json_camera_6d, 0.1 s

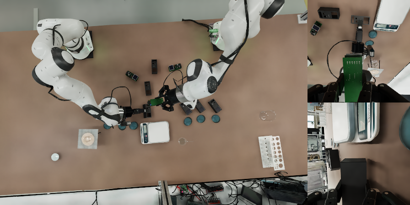R -56 60 1493, 88 -3 47, -47 14 87, 44. L 24 -5 1147, -63 20 75, 21 97 -9, 35. Camera 1525, 0 -11 -99
{"right": {"position": [-0.056, 0.060, 1.493], "rotation": [0.087, 0.990, -0.109, -0.465, 0.137, 0.875], "gripper": 0.044}, "left": {"position": [0.024, -0.005, 1.147], "rotation": [0.749, -0.096, 0.656, 0.206, 0.974, -0.092], "gripper": 0.035}}

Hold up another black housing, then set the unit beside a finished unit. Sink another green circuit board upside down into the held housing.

{"right": {"position": [-0.056, 0.060, 1.494], "rotation": [0.088, 0.990, -0.110, -0.465, 0.139, 0.874], "gripper": 0.004}, "left": {"position": [0.014, -0.001, 1.149], "rotation": [0.769, -0.099, 0.632, 0.216, 0.970, -0.110], "gripper": 0.000}}
